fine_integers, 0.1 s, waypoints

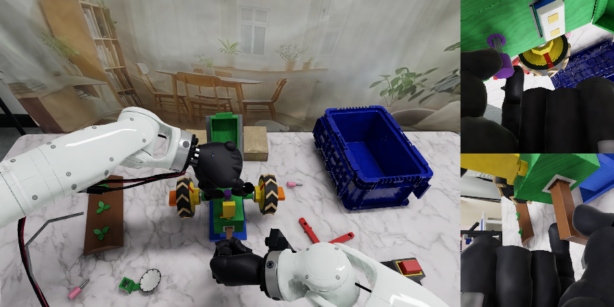R 361 -10 108, 72 5 -69, 6 -100 -1, 16, tips -11 -146 193, -1 -160 185, -30 -137 94, -13 -136 82, 2 -128 80. L 451 -8 189, -16 -5 -99, 30 -95 0, 15, tips -27 155 182, -18 166 177, -29 139 86, -18 136 76, 1 130 70. Camera 86 -10 715, 68 0 -73, -1 -100 0
36068,-969,10827,-28629,-755,-12142,1553,-1058,-14566,19329,-122,-15985,18507,-2964,-13738,9445,-1334,-13639,8243,192,-12844,8006,45063,-808,18859,30688,4725,-2565,1514,-2731,15504,18211,-1787,16603,17669,-2897,13895,8559,-1793,13590,7571,90,13024,6958

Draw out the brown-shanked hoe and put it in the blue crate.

36070,-942,10842,-28584,-780,-12143,347,-911,-14753,19210,-35,-15768,18340,-2965,-13739,9445,-1335,-13640,8243,190,-12846,8004,45065,-810,18857,30711,4752,-2547,653,-2830,15398,18285,-1795,16617,17678,-2898,13896,8559,-1794,13591,7570,89,13025,6957
